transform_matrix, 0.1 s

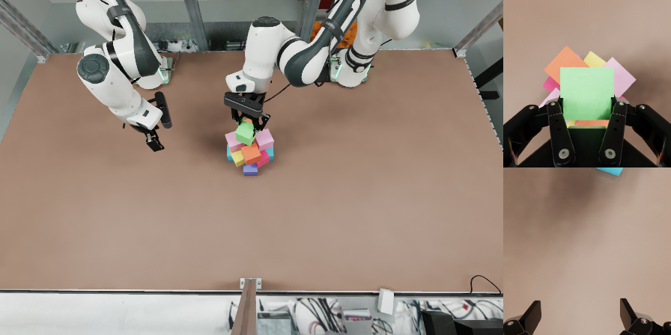R 462 -332 217, 0 0 -100, 94 34 0, 88. L 441 -2 232, 37 -18 -91, -44 -90 -1, 55. Camera 830 28 935, -33 -2 -94, 0 100 -2
right matrix: -0.344 0.939 -0.003 0.462 0.939 0.344 -0.003 -0.332 -0.002 -0.003 -1.000 0.217; gripper: 0.088
left matrix: 0.815 -0.444 0.372 0.441 -0.407 -0.896 -0.176 -0.002 0.412 -0.008 -0.911 0.232; gripper: 0.055

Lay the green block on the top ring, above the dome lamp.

right matrix: -0.344 0.939 -0.003 0.462 0.939 0.344 -0.002 -0.332 -0.001 -0.003 -1.000 0.217
left matrix: 0.822 -0.420 0.385 0.439 -0.382 -0.908 -0.174 0.009 0.422 -0.004 -0.907 0.231; gripper: 0.014
